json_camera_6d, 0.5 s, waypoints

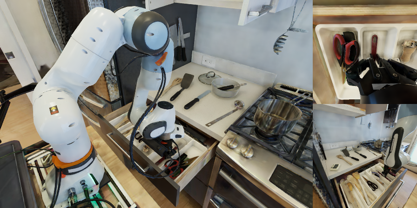R 48 279 947, 2 80 59, -68 -42 60, 18. Camera 652, -3 -80 -60
{"arm": {"position": [0.048, 0.279, 0.947], "rotation": [-0.733, 0.419, -0.536, -0.680, -0.423, 0.599], "gripper": 0.018}}

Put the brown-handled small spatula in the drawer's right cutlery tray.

{"arm": {"position": [0.048, 0.277, 0.943], "rotation": [-0.726, 0.425, -0.541, -0.687, -0.418, 0.594], "gripper": 0.035}}
